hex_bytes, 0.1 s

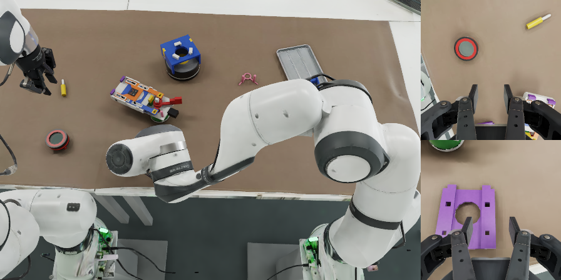R -130 965 423, 16 89 43, 96 -5 -26, 52. L -452 788 560, 0 100 -1, 21 1 98, 39. Camera 1031, 2 90 44, 100 -2 0

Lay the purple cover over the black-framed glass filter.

8008008008008008006577FA7F681C8008008008F1
